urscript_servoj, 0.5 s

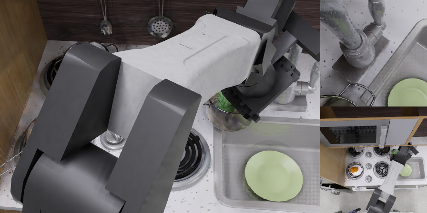R joints -28 116 90 -33 11 22, 410 -233 53, 35 -41 -84, -79 -61 -4, 6. Camera -5 -118 607, 60 4 -80, 7 -100 0
servoj([-0.4828, 2.0181, 1.5639, -0.5792, 0.1925, 0.3851])
rq_move(235)

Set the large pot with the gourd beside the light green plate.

servoj([-0.4807, 2.0234, 1.5545, -0.5610, 0.1994, 0.3910])
rq_move(255)
